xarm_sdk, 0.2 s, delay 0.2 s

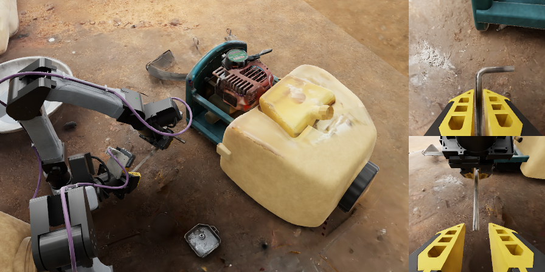R 193 91 72, 78 32 -54, 38 -92 0, 34. L 330 149 65, 35 16 -92, 38 -93 -2, 10. Camera 97 -489 986, 31 51 -80, 86 -52 0
right.set_servo_cartesian([192.8, 91.1, 72.1, 179.8, -57.2, 22.8])
right.set_gripper_position(310)
left.set_servo_cartesian([330.3, 148.6, 65.2, -178.9, -22.7, 21.8])
left.set_gripper_position(93)

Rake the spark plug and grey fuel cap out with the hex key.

right.set_servo_cartesian([208.5, 95.8, 62.2, 179.0, -57.2, 23.0])
right.set_gripper_position(311)
left.set_servo_cartesian([335.6, 147.7, 73.0, -179.1, -23.7, 21.7])
left.set_gripper_position(0)
